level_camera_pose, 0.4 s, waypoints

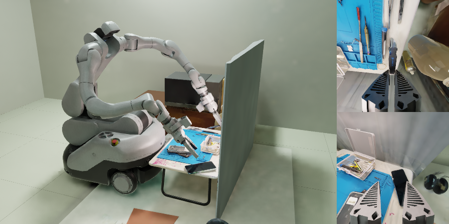R 153 787 1503, 65 76 -3, -2 -2 -100, 90. L 375 804 1957, 51 85 -12, 23 0 97, 18. Camera 867, 0 34 94, 100 0 0
R538697626565576497498498400090 L594701739551585488523500597018

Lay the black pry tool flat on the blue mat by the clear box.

R538697626565576497498498400091 L595699738550586488523500597014
